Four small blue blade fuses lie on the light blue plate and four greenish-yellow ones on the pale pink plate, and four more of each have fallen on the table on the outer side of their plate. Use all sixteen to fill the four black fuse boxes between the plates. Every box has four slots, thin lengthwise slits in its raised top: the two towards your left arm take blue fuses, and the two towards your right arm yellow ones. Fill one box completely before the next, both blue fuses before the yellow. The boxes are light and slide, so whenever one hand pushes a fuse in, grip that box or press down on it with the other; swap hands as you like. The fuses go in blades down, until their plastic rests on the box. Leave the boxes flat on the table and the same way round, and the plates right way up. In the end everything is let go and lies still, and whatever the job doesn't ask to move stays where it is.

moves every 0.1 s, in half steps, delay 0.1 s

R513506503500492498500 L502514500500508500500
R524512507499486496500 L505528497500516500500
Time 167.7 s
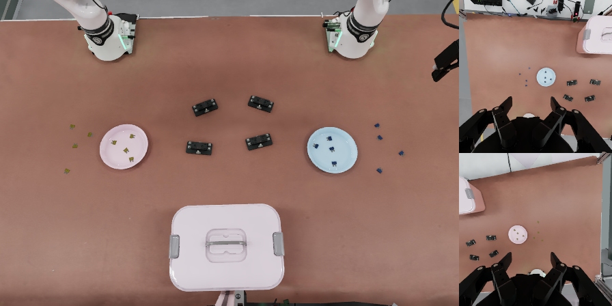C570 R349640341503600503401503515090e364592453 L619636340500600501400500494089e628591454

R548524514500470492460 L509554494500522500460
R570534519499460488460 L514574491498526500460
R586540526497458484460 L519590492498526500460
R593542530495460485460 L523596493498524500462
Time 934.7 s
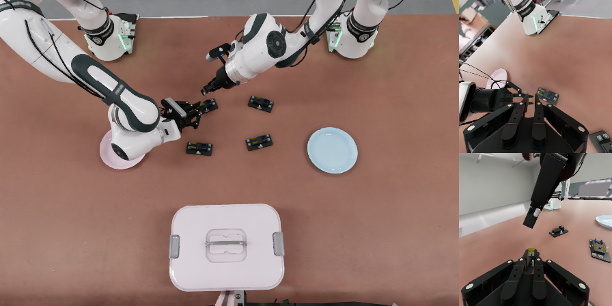C570 R471740386561540568571509431017e367627401 L475724391439578513563538568018e598608427

R508458500497496484490 L481522488
R508460500497496486490 L481522488
R506460501499496486490 L481522488
R506462501499496486490 L481522488
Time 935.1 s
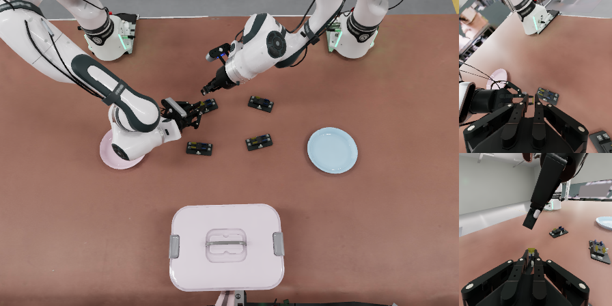C570 R471739386561540568572509431017e367627400 L475724391439578513563538568018e598608426

R506462501499496486490 L483522489
R506462501497496486490 L486516493
R506462501497496486490 L491510496
R506462501499496486490 L497502497
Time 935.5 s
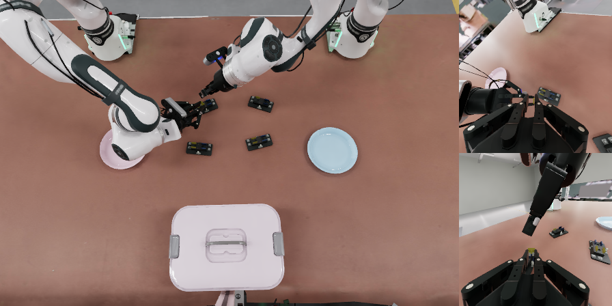C570 R471739386561540569572509431017e367627400 L472727390440579513563537568018e596610424

R506462501499496486490
R506462501499496486490 L502496500
R506462501499496486490 L502496500
R506462501497496486490 L502496502
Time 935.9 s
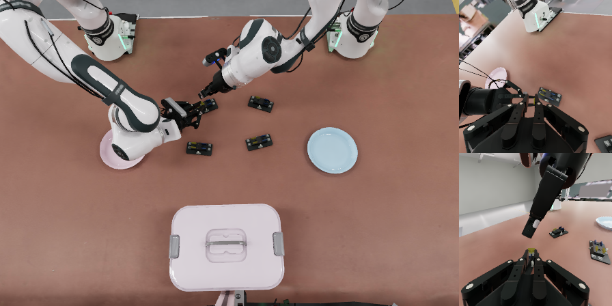C570 R471738386561539569572508431017e367627400 L472727389439579513563537569018e596611424

R506468499497498488490 L502496502
R502478500498500492490 L502496502
R500484502499500494490 L502496502
R501486504 L502496502
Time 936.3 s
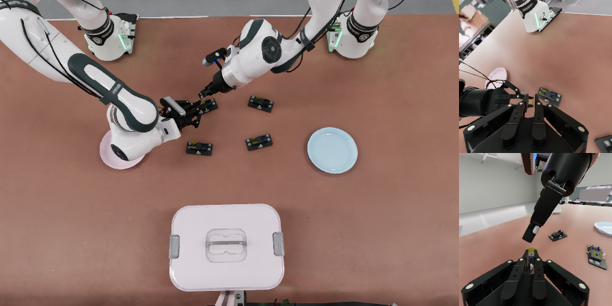C570 R472736385562538569573506432017e366627401 L472727390439579513563537569018e596611424

R501488506 L502496502
R501488506 L502496502
R501488504 L502496500
R501488506 L502496500
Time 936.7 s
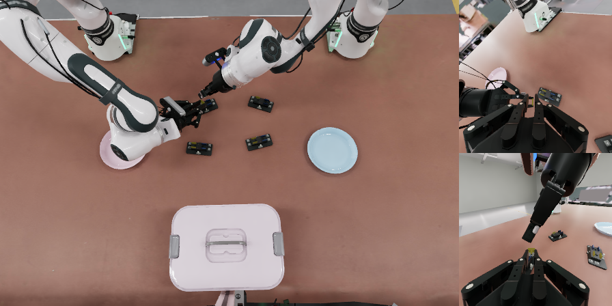C570 R472736385562538569573505432017e366627401 L472727390440579513563537568018e596611424

R501488504 L504498499
R501488504 L504498501
R501488506 L504498501
R501488504 L504498501
R501488504 L504498501
R501488506 L504498501
R501488506 L504498501
R501488504 L504498501
R501488504 L504498501
R501488504 L504498501
R501488504 L504498501
R501488504 L504498501
R501488504 L504498501
R501492504 L504500501
R501494504 L504500501
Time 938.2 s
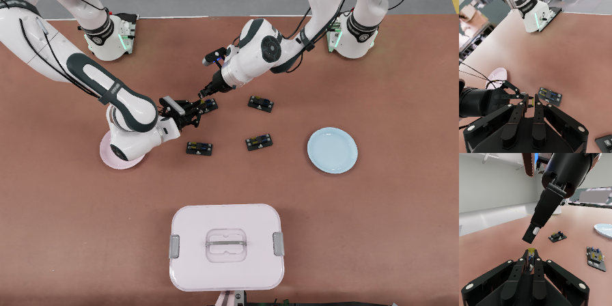C570 R472735385562537569573504432017e365627401 L472726389440579512563537568018e596611424

R501496504 L504502501
R501498506 L504502501
R501498504 L504502501
R501498504 L504502501
R499498504 L504502501
R499498504 L504502501
R499498504
R499498504
R499498504
R501498504
R501498504
hold
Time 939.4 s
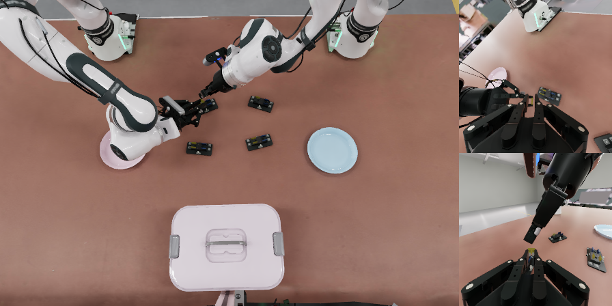C570 R472735386562537569574504432017e365627401 L472727389440579512563537568018e596611424

hold
hold
hold
hold
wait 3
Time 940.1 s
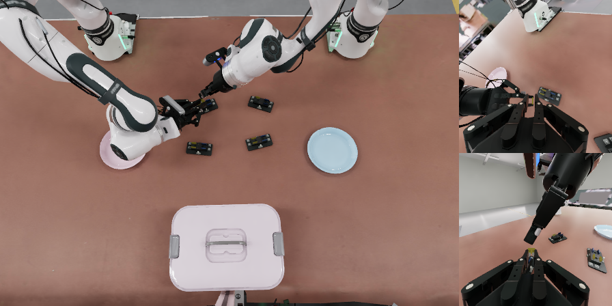C570 R472734386562536569573504432017e365627401 L472727389440579512563537568018e596611424

hold
L500506498
L499512496
L501516494
L498522492
L494526491
L490524492
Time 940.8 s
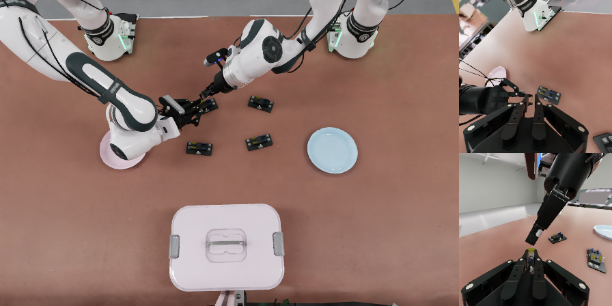C570 R472734386562537569573504432017e365627401 L473728389440579512563537568018e596611424

L488524492
L486520493
L486518493
L486516491
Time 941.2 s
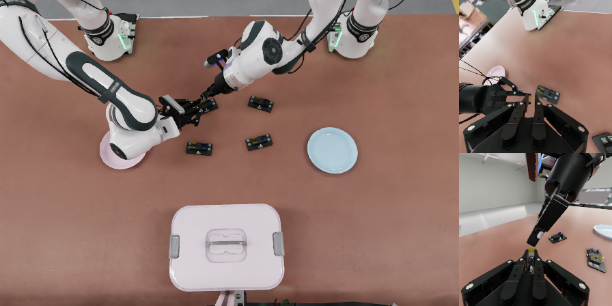C570 R472734386562537569573504432017e365626401 L474729389441579513563536569018e596611423

L486514491
L486514491
L486514491
L486514491
L486514491
L484512491
L484510493
L487504495
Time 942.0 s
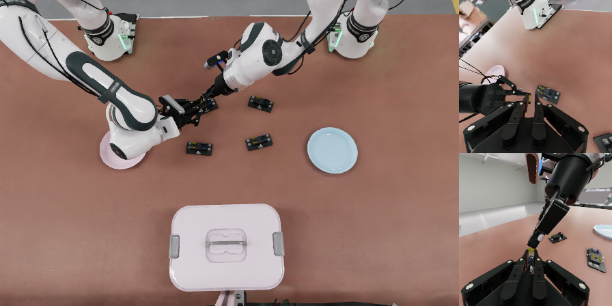C570 R472734386562537569573504432017e365626401 L473731389440579513563536569018e596612422

L489500496
L489498498
L492496500
L492496500
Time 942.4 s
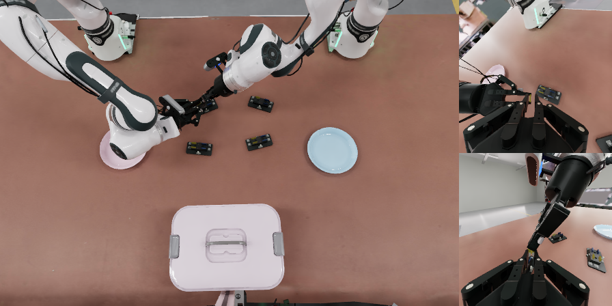C570 R472734386562537569573504432017e365626401 L473731388440579513563536569018e595613422

L492496500
L492496500
L492496500
L492498500
L492498502
L494500501
L496500501
hold
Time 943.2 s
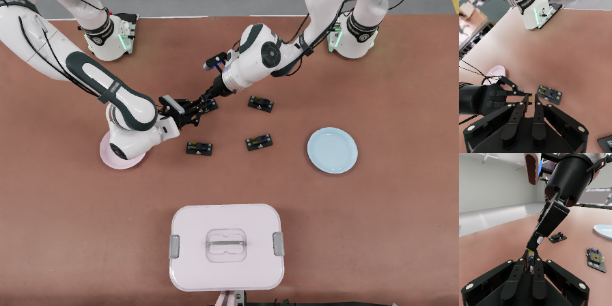C570 R472734386562537569573504432017e365626401 L472731388440579513563537568018e595613422

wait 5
L498500500500500502482
L498500502500500502482
L498500502502500502483
hold
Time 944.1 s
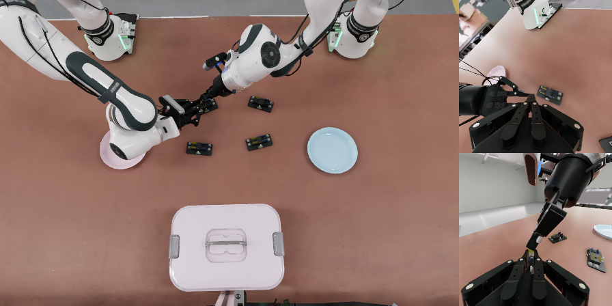C570 R472734386562537569573504432017e365626401 L472731388440579512563538568003e595613421

hold
hold
hold
hold
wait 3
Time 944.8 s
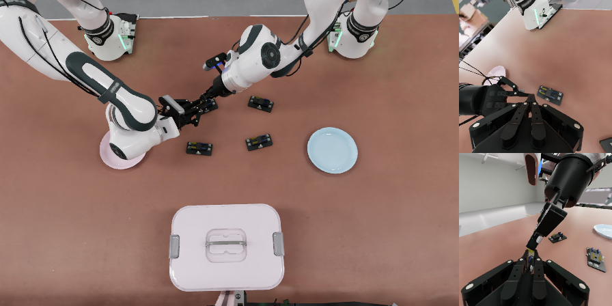C570 R472734386562537569573504432017e365626401 L472731388439578513563538568003e595614421

hold
hold
hold
R500500500500500500514
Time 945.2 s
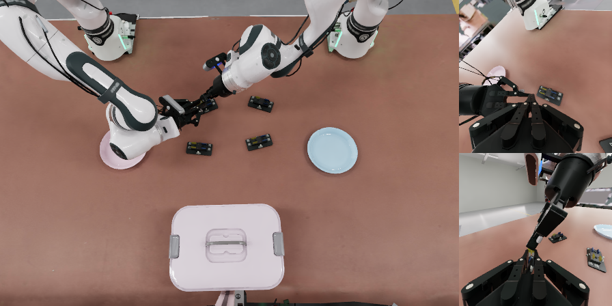C570 R472734386562537569573504432017e365626401 L472731388439578513563537568003e595614421

R500500498500500500513
R500500498500500500513
R500500498500500500505
hold
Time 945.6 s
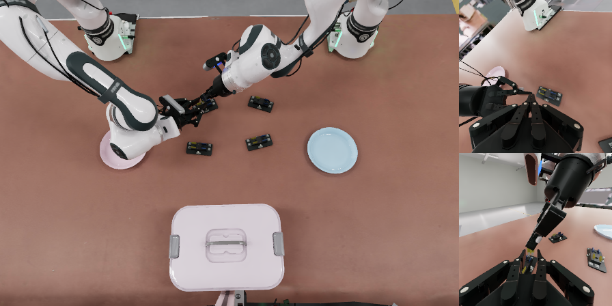C570 R472734386562537569573504432030e365626401 L472731389439578514563537568003e595614421

L501498496
L501498496
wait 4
R492504492 L504496499
R484508485 L504492501
R483508477501504506500 L516492500502496498497
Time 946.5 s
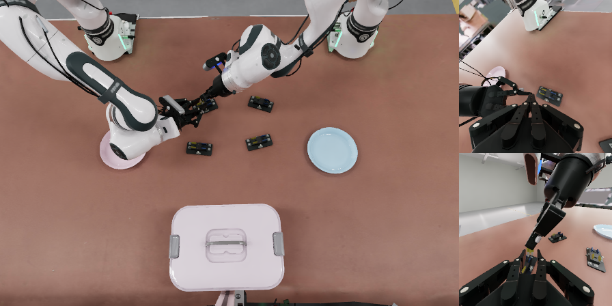C570 R472735385563538568573504431030e365626401 L472731388439578514563537569003e596614421

R482504475502508510500 L527494502503494495497
R505506487505518521500 L550496505510490490497
R530508495507528531500 L572498510515486486497
R554512511508534535500 L598502517517482484497
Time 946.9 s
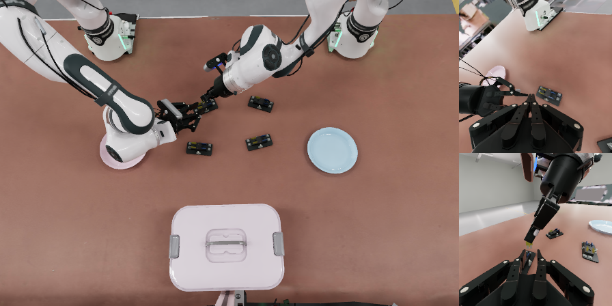C570 R472736381566540564567508426030e366626401 L474731388440578515561533572003e597613421

R564514531506536538500 L615504521518480482497
R550510538504528534500 L604502524515484482497
R546512541503528532471 L605504528513484483497
R544512539505530532471 L605506532513484483497
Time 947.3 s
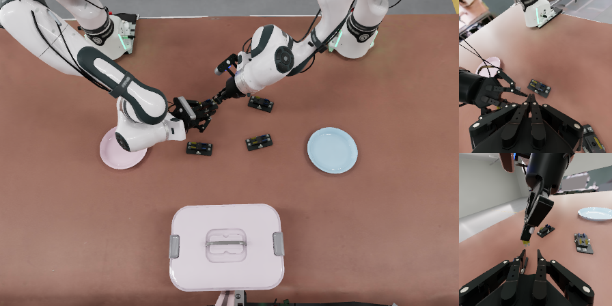C570 R482739382569546556554518418029e371624403 L485732389443580517558525577003e601609423

R538512534506528527472 L599508531513484485497
R543514537506530527489 L605512532513484485498
R549516536506532527500 L609516531515482484497
R544514533506530525500 L601514531513484485497
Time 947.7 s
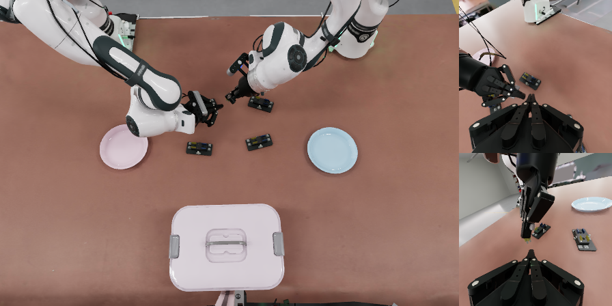C570 R492742386572553545537526411001e377622405 L498735392446582519554516583003e605605427

R549516536507532523500 L604520532513484483497
R553516537509536523500 L604524532513482483497
R544514533509532521500 L593522530511484483498
R551520536508536519500 L587528530513482483497
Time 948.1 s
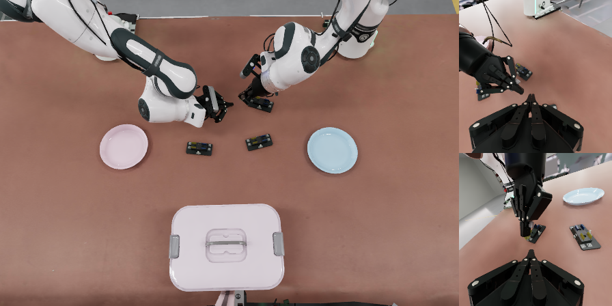C570 R501745390573558535520531407001e383622407 L510739395449584521549508587003e608602430

R554524531510536516500 L578530528513482483497
R549524528509532514500 L564526522511482483497
R546526524513532511500 L553528517511482483497
R546524514512534508500 L542526513511484483497
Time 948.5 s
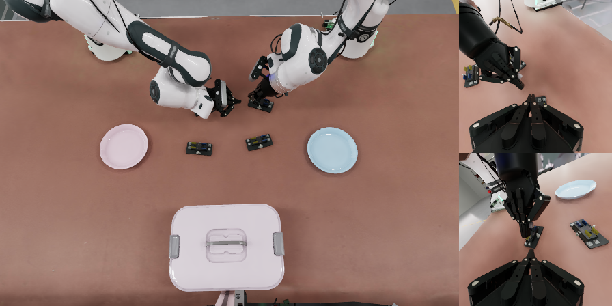C570 R507748394573563526504534406001e388623408 L517743397452585523544501590003e609602430

R546520506512534506500 L533526511509484484497
R539516501509526502500 L527524510507488486497
R535516500508524500500 L521522510505492487497
R532514497506524499500 L518522508506494488497
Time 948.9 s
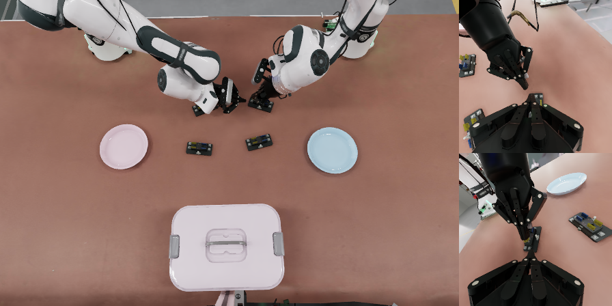C570 R512751396574565517487539409001e392628405 L520746398454586523537495593003e609602430

R530514495506524499500 L516522507504496489497
R532512495506522499500 L516522507504496489497
R527510492506518501500 L514520507504498489497
R523510493504516501500 L512518506502498489497
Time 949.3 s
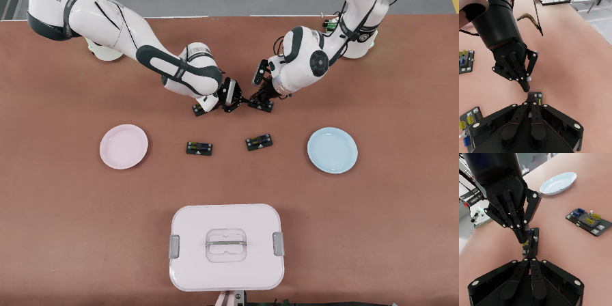C570 R515753396576565510476542412001e395632404 L521747398455586524535493593003e609602430

R524506497504518501500 L511514504502498491497
R518502496500512500500 L509512504500498492497
R511494493498508500500 L511512502500500492497
R506484490 L511512502500500492497
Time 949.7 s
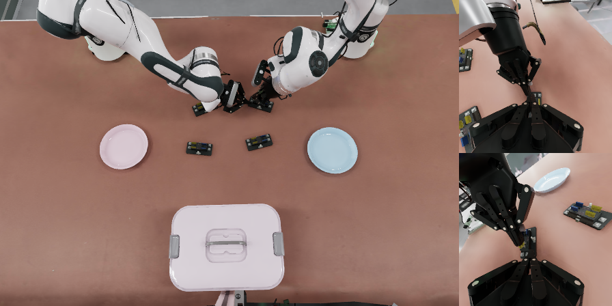C570 R517757397575565507470544415001e399633405 L521747399455586524535492593003e608602429

R502478491 L511512502500500492497
R500480490 L509512502500498492497
R498484492 L509512502501498494497
R499484494 L507510503501498494497
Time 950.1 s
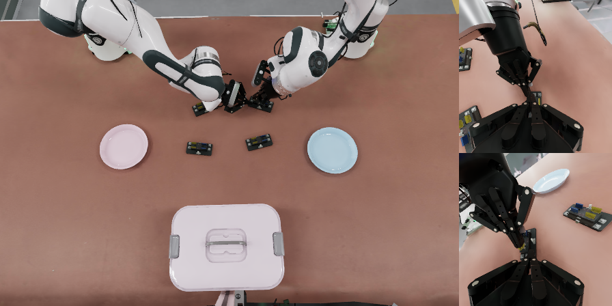C570 R518756396575565506469543415001e400632406 L521748399456586524535492593003e608602429

R499486496 L507508503
R499484496 L507508503
R499484496 L506508501
R499484496 L508508500
R499484496 L508508500
R499484496 L508508500
R499486496 L506508501
R498490500 L507508503
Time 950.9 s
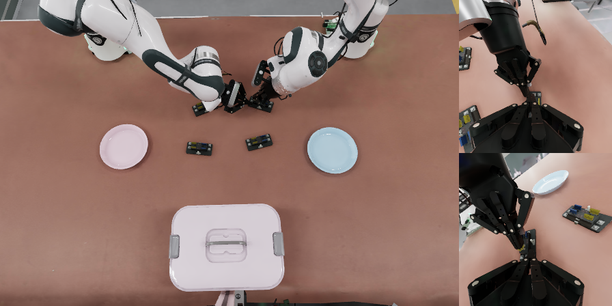C570 R518755396576565505469543415001e400632407 L521748399456587524535491593003e608602429

R497496505 L507508503
R495500507 L506506501
R494502508 L506506501
R494502508 L506506501
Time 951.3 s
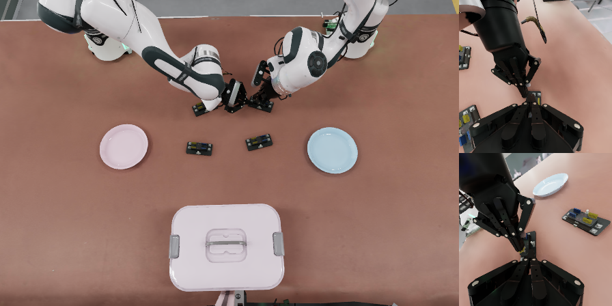C570 R518754395576565505469542415001e401631408 L521748399457587524534491593003e608603429

R493502506 L506506501
R494502508 L506506501
R494502508 L504506501
R494502508 L504504501
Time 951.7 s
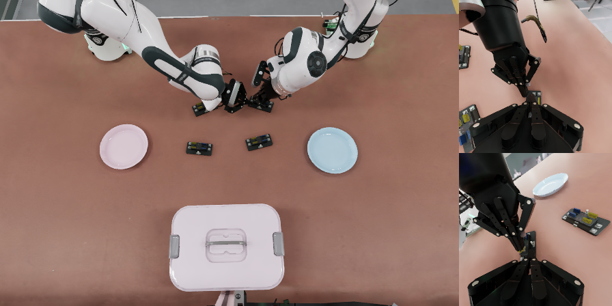C570 R518754395576565505469542415001e401631408 L522748399457587524534491593003e608603429

R494502508 L502504502
R494502508
R494502508
R495500505
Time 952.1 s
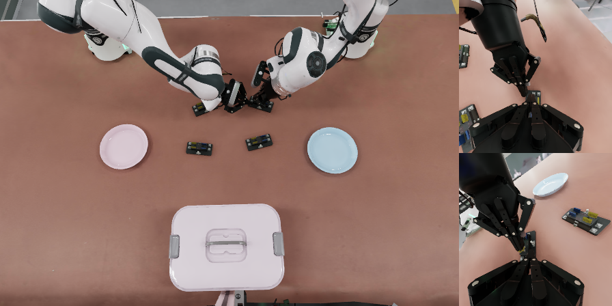C570 R518754395576565505469542415001e401631408 L522749399458587525534490593003e608603429

R497498503
hold
hold
hold
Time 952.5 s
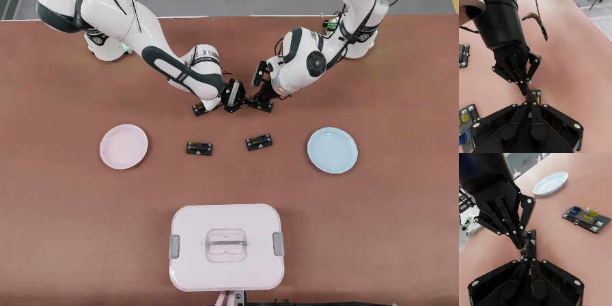C570 R518754396576565505469543415001e401630408 L522749399458587524534491594003e608603429

hold
hold
hold
hold
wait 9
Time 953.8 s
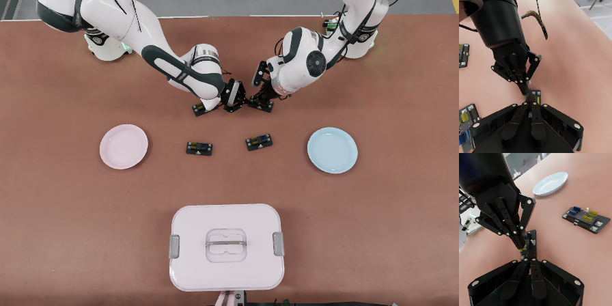C570 R518754396576565505469543415001e400630408 L522749399458588524534491594003e608603429

hold
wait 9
R503508503 L502500500
R503514505 L502502500
R503518505 L502504500
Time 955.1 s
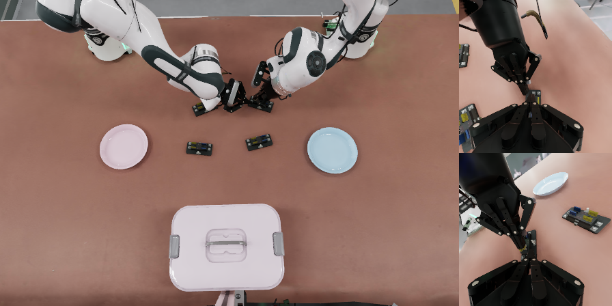C570 R518754396576565505469543415001e400630408 L522749399458588524534491594003e608603429

R503522503 L502506500
R504524501 L502508500
R504526499 L502510500
R506524501 L502510500
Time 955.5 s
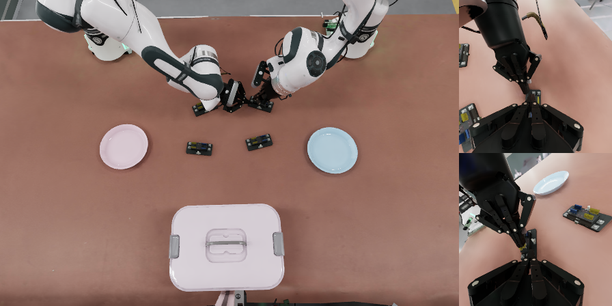C570 R517755396576565506469543415001e401630408 L522749399458588524534491594003e608603429

R506524501 L500510500
R508522500 L500510500
R508520500 L500512500
R508518498 L498512498
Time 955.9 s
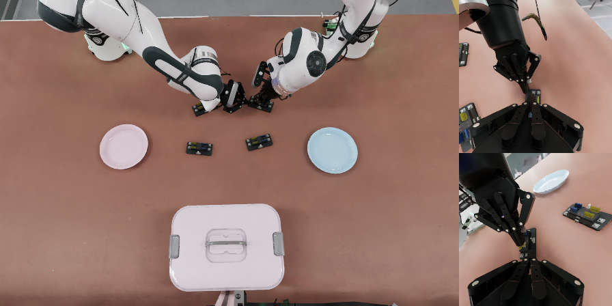C570 R517756397576565506470543415001e401630408 L522750399458588524534491594003e608603429

R508516498 L498512498
R508514498 L498510498
R508514498 L498510498
R508514498 L498508498
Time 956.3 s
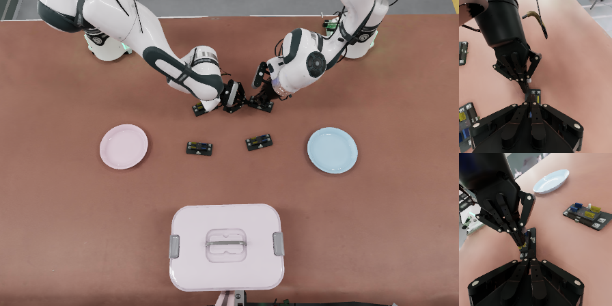C570 R517756397576565506470543415001e401631408 L523751399458588524533491594003e608603428

R508514498 L498508498
R508512498 L498508498
R508512498 L498508498
R509508496 L495508497
R509506494 L493506495
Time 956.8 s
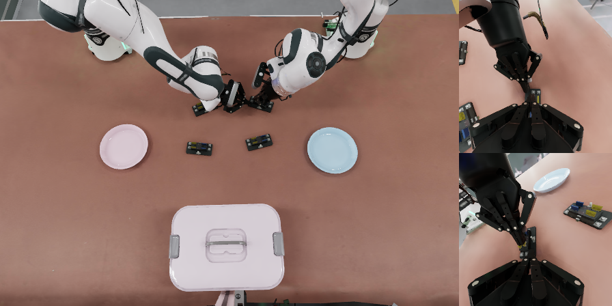C570 R517757397576565506470543415001e402631408 L523751399458588524533490594003e608604428

R509506494 L492506494
R509506494 L492506494
R509506494 L493508495
R508506492 L495508497
R506506492 L498508498
R507506494 L498510502
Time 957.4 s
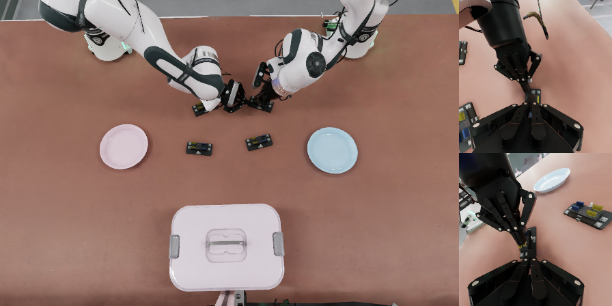C570 R517757397576565506470543415001e402631408 L523751399459588524533491594003e608604428

R507506494 L498512500
R505506495 L498514498
R505506495 L496516499
R505506495 L495518497
R505506495 L495518497
R505506495 L496516499
R505506495 L496516499
R503506495 L496516499
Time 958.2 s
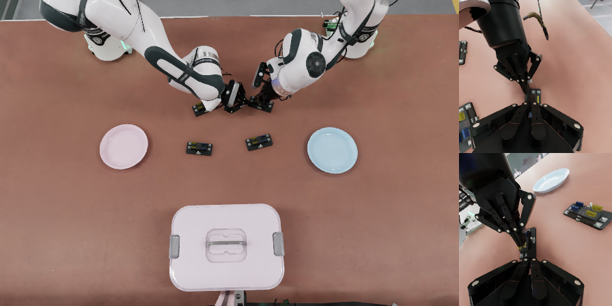C570 R518757397576565505469543415001e403631409 L523751399459588524533491594003e608604428

R502506498 L496516499
R500506498 L496516499
R500506498 L496516499
R500506498 L496516499
R500506498 L496516499
R500506498 L496516499
R500506498 L496516499
R500506498 L496516499
R500506498 L496516499
R500506500 L496516499
R498506500 L496516499
R498506500 L496516499
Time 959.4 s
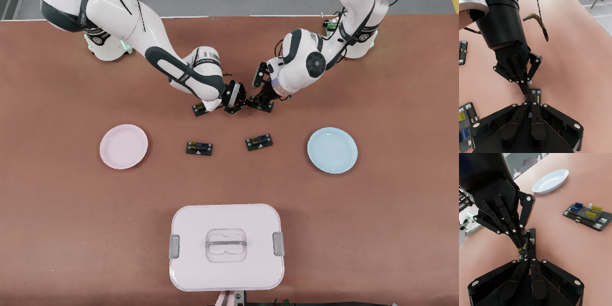C570 R518757396576565505469543415001e403631409 L523751399459588523533491594003e608604428

R498506500 L496516499
R498506500 L498502500
R498506500 L502488502
R498504500 L500484502
R498504500 L500480500
R498504500 L500476500
R498504500 L498472500
R498504500 L498476500
R498504500 L498478498
R496504501 L496480499
R496504501 L496482499
R496504501 L496482499
R496504501 L496482499
R496504501 L496482499
R496504501 L496482499
R496504501 L496482501
R496504501 L498484500
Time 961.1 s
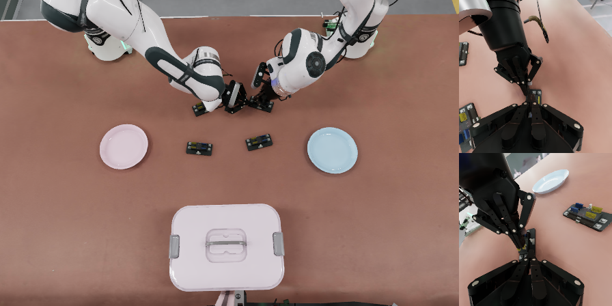C570 R518757396576565505469543415001e403631409 L522750399458588524534491594003e608603428

R496504501 L502488502
R496504501 L502492502
R497504503 L504494501
R496504501 L504496501
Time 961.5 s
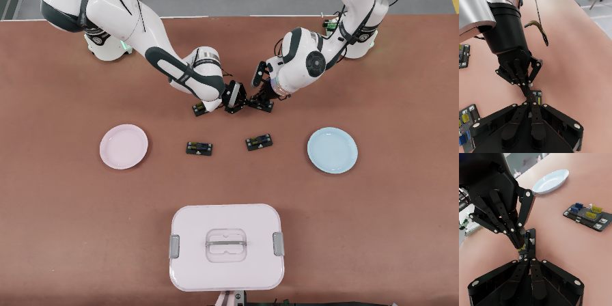C570 R518757396576565505469543415001e403631409 L521749398458588524534491594003e608603429

R496504501 L504496501
R496504501 L504496501
R496504501 L504496501
R496504501 L504496501
R496504501 L504496501
R496504501 L504496501
R496504501 L502496502
R496504501
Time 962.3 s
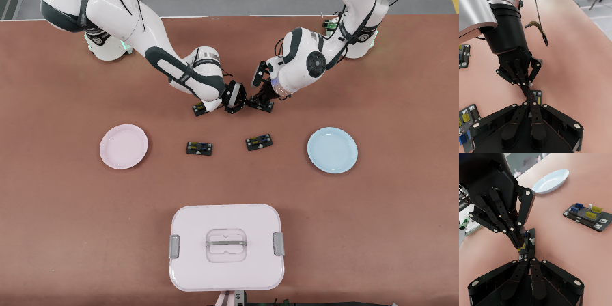C570 R518757396576565505469543415001e403631409 L522749398458587524534491594003e608603429

R496504501
R496504501 L503502503
R496504501 L503502503
R496504501 L503502503
R497506503 L505506503
R497506503 L505510503
R497506503 L507512503
R497506503 L505514503
R497506503 L505514503
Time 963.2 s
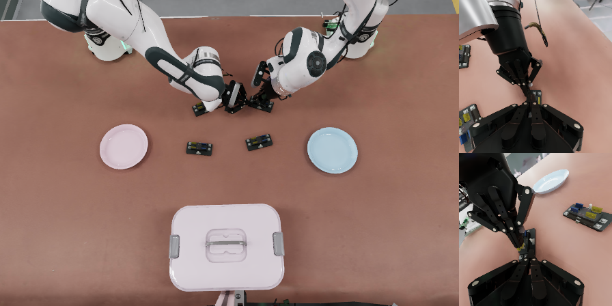C570 R518757396576565505469543415001e403631409 L522749398458587524534491594003e608603429

R497506503 L503516503
R497506503 L503516503
R497506503 L502516502
R497506503 L500518502
R497506503 L500518500
R497506503 L500518500
R497506503 L500520500
R497506503 L500520500
R497506503 L500522500
R497506503 L500522498
R497506503 L498522498
R497506503 L498522498
R497506503 L498522498
R497506503 L497522497
R497506503 L495522495
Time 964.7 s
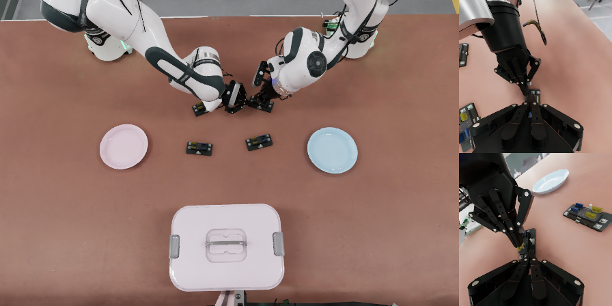C570 R518757396576565505469543415001e403631409 L523749399458587524534490593003e608603429

R497506503 L492520494
R497506503 L492516494
R497506503 L493514495
R497506503 L495512497
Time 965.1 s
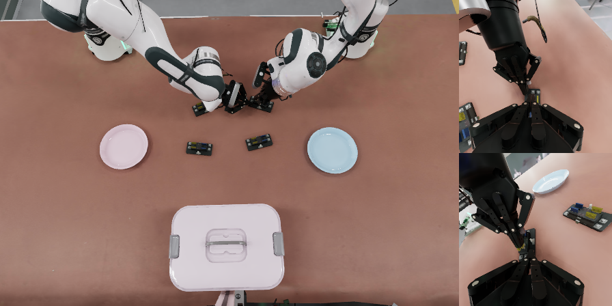C570 R518757396576565505469543415001e403631409 L523751399458588524534490594003e608603428

R497506503 L496514499
R497506503 L498514500
R497506503 L498518498
R497506503 L495520497
R497506503 L495520497
R497506503 L495520495
R497506503 L495518495
R497506503 L495518495
R497506503 L495518495
R497506503 L495518495
R497506503 L495518495
R497506503 L495518495
